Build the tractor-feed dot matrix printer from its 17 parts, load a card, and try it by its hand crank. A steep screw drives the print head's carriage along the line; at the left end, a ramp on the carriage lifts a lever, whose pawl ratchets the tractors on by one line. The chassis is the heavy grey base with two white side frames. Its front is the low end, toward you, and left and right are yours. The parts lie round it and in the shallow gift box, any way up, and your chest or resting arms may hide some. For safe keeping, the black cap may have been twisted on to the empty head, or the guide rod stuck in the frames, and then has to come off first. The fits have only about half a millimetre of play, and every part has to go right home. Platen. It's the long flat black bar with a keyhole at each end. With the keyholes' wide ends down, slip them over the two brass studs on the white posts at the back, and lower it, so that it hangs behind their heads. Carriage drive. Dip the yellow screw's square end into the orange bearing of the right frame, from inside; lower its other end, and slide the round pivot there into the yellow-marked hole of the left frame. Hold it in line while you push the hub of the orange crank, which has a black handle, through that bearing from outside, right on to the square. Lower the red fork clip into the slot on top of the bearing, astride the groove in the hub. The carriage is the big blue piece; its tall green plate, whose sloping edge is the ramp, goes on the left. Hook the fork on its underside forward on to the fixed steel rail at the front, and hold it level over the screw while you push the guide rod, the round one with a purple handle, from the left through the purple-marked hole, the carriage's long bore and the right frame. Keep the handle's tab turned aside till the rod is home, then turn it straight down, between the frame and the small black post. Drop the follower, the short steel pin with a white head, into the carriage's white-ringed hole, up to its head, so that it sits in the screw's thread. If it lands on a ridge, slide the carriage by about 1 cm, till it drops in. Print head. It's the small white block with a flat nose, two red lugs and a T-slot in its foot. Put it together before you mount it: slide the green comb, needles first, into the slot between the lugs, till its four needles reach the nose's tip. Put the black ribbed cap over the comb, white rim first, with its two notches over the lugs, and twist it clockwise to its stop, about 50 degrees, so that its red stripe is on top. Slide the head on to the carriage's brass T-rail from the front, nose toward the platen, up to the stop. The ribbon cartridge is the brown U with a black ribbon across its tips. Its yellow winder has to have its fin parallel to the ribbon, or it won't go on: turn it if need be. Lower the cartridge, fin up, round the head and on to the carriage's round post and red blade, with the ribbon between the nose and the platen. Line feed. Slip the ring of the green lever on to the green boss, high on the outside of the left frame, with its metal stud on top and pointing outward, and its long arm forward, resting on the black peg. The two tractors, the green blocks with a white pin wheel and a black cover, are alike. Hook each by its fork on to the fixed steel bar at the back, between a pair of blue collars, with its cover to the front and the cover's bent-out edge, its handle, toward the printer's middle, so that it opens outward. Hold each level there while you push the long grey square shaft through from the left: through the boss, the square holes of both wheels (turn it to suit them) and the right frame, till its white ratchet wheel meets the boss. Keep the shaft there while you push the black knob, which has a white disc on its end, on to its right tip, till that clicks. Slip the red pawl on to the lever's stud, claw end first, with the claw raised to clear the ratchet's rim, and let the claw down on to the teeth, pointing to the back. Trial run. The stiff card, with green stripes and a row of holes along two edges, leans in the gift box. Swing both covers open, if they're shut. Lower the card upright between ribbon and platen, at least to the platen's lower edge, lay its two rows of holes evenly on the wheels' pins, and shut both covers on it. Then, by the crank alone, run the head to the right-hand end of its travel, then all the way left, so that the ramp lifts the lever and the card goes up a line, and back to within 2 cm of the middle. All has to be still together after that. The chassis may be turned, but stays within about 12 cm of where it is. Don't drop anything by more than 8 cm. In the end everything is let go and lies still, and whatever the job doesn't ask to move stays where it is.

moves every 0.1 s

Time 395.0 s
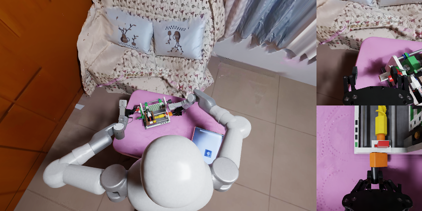C568 R524802354452587486473501596014e595708304 L440762355505557582600501493069e379701251

R498498501
R498499501
R498499501
R498499501
R498499501
R498499501
R499499501
hold
R498498502
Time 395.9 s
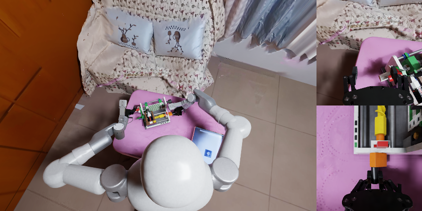C568 R524801354452587486473500596014e595708304 L440762355505557582600501493069e379701251

R498497504
R498498504
R498499503
hold
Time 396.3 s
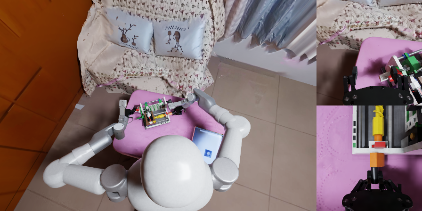C568 R524801355452587486473500596014e594708304 L440762355505557582600501493069e379701251

hold
hold
R500502497
R501505494
R501506493
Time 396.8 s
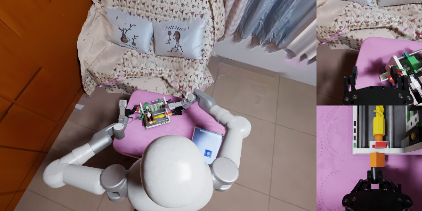C568 R524801355452587487473500596013e595708304 L440762355505557582600501493069e379701251

R502509493
R502511493
R502513494
R500512498
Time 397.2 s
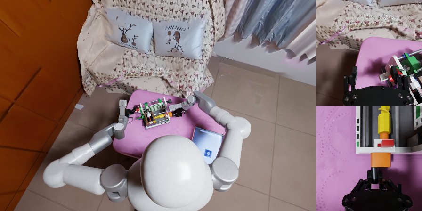C568 R524805352452587486473500596013e595710303 L440762355505557582600501493069e379701251

R499511501
R499511502
R498509504
R498508506
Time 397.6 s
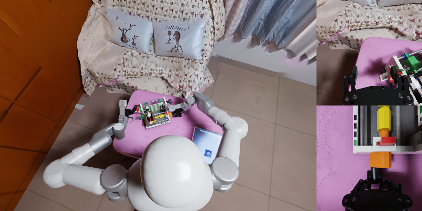C568 R524808354452587486473500596013e592712304 L440762355505557582600501493069e379701251

R498507506
R497505507
R497503508
R497502509
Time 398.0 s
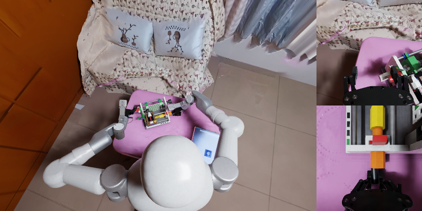C568 R523810357452587487473500596013e588713305 L440762355505557582600501493069e379701251

R497500509
R497498508
R497497508
R497495508
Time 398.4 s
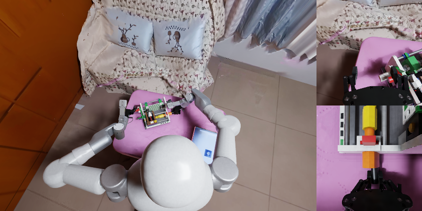C568 R522809360452587486473501596013e584713306 L440762355505557582600501493069e379701251

R497493507
R498492507
R498491505
R499490503
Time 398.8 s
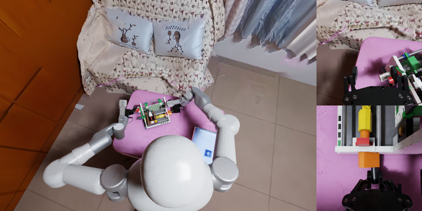C568 R522807362452587486473500596013e583712307 L440762355505557582600501493069e379701251

R499489502
R500489499
R500490497
R501490497
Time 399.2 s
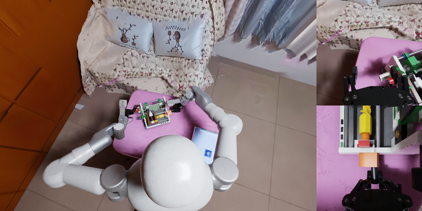C568 R522803361452587487473500596014e586710307 L440762355505557582600501493069e379701251

R501492494
R502493492
R502494492
R502497491
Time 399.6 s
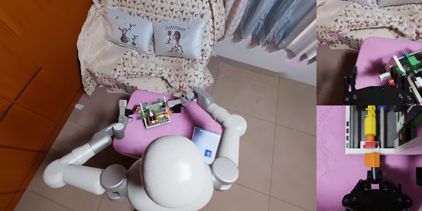C568 R523801359452587487473500596014e590708306 L440762355505557582600501493069e379701251

R503499490
R503500490
R503502489
R503505490
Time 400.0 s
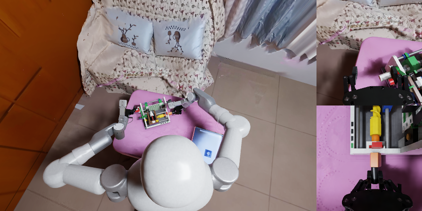C568 R523800356452587487474499596014e594708304 L440762355505557582600501493069e379701251

R503506489
R503509490
R502511491
R502512492
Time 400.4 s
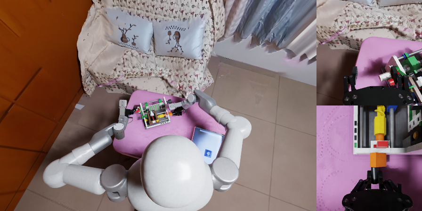C568 R524802354451586487473500596013e595709303 L440762355505557582600501493069e379701251

R501515494
R500514497
R499511500
R499510503
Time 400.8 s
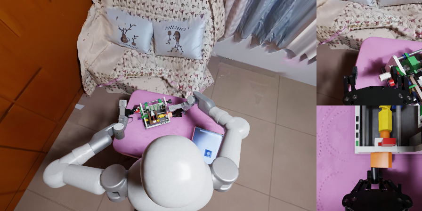C568 R524807353452587486473500596013e594711303 L440762355505557582600501493069e379701251

R498509505
R498508506
R497506508
R497504509
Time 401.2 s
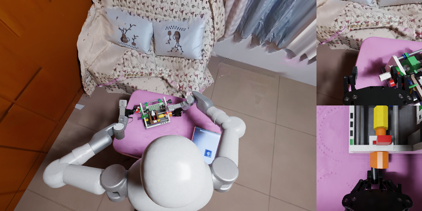C568 R524810355452587486473500596013e589713304 L440762355505557582600501493069e379701251

R497503509
R497500509
R497498509
R497498508
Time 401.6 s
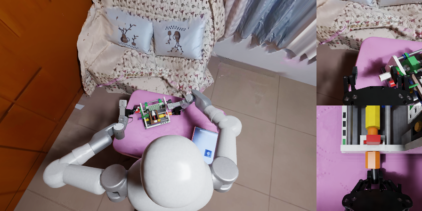C568 R523810359452587486473500596013e585713306 L440762355505557582600501493069e379701251

R497495509
R497493508
R497493507
R498491505
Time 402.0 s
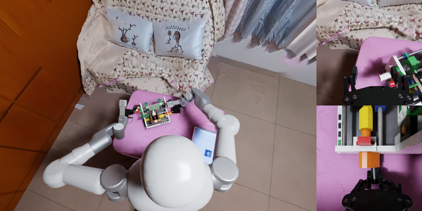C568 R522808361452587486473500596013e583713307 L440762355505557582600501493069e379701251

R499490504
R499489503
R500490500
R500489498
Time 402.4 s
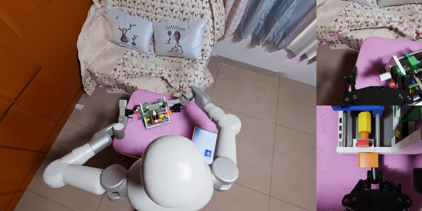C568 R522804362452587486473500596014e585711307 L440762355505557582600501493069e379701251

R500490498
R501491496
R501492494
R501494495
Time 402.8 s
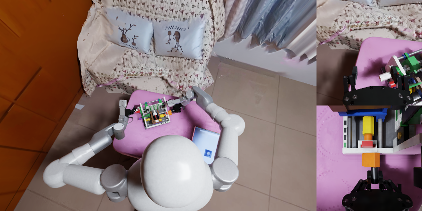C568 R522802360452587486473500596014e588709307 L440762355505557582600501493069e379701251

R501496495
R501497495
R501498494
R501498494e506493500
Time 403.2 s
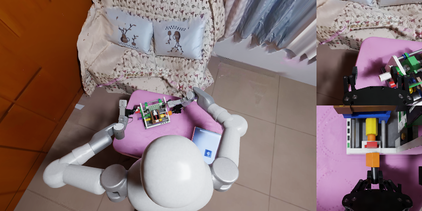C568 R523801359452587487474500596014e591708306 L440762355505557582600501493069e379701251

R501499496e503494501
R500499497
hold
hold
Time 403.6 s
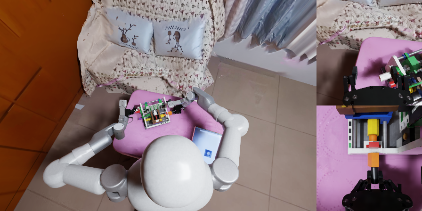C568 R523800358452587487473500596014e592707306 L440762355505557582600501493069e379701251

hold
hold
hold
hold
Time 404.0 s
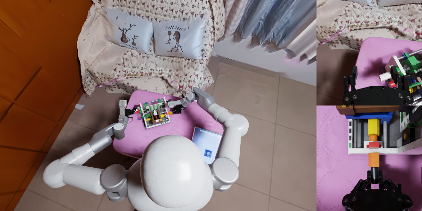C568 R523800358452587487473500596014e592707306 L440762355505557582600501493069e379701251

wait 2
R500500500500500500514
R500500500500500500513
R501500500500500500511
R502501501
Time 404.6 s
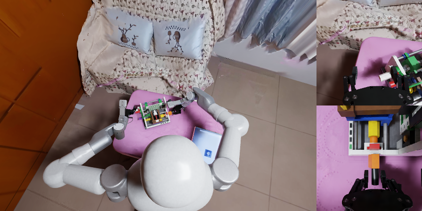C568 R522800357452586486473500596025e592707306 L440762355505557582600501493069e379701251

R502501501
R502501501
R502501501
R502501501
R502501500
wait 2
R504495501
R507490502
R512480506500502500500
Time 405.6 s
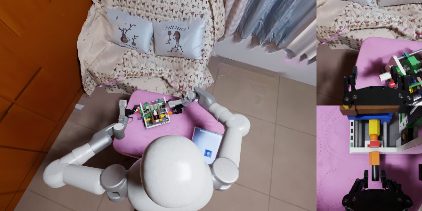C568 R524797358452586486473500596025e594705305 L440762355505557582600501493069e379701251

R515474507500503501500
R514478510502508503540
R510486511502513504540
R508493510502516505532
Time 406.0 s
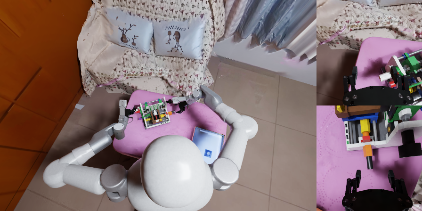C568 R529790362446584495487497599061e601702302 L440762355505557582600501493069e379701251

R506496510502517505513
R507498507502517505500
R507497506502517505500
R508496504502518505500
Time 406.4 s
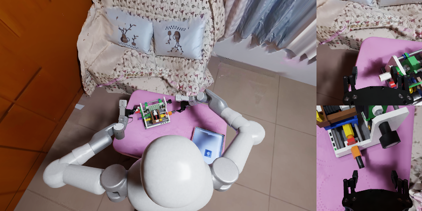C568 R531788366441580513512493599069e609703296 L440762355505557582600501493069e379701251

R508495503503518505500
R509494501503517505500
R510493500502517505500
R510492500502517505500
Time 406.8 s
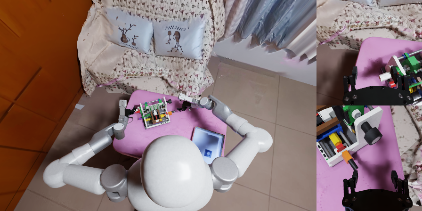C568 R534784367441574532538491592069e617704287 L440762355505557582600501493069e379701251

R511492498503517504500
R512491497503518504500
R512489496502518504500
R513488495502517504500
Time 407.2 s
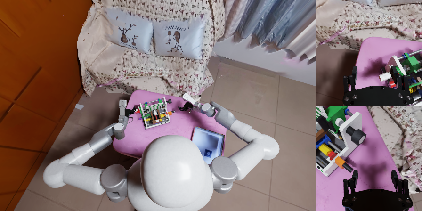C568 R539779367447569550561490579069e623704279 L440762355505557582600501493069e379701251

R513487495503517504500e512503478
R514487494503517504500e511503478
R514487492502517505500
R515485493501517505500
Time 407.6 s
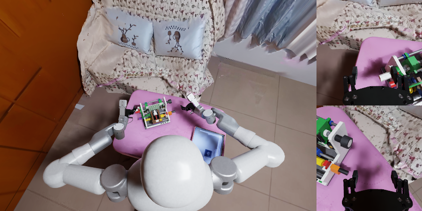C568 R545773366458563565579491560069e627704271 L440762355505557582600501493069e379701251

R515484494502517504500
R515482495502517504500
R514482493501517504500
R515480494502517504500
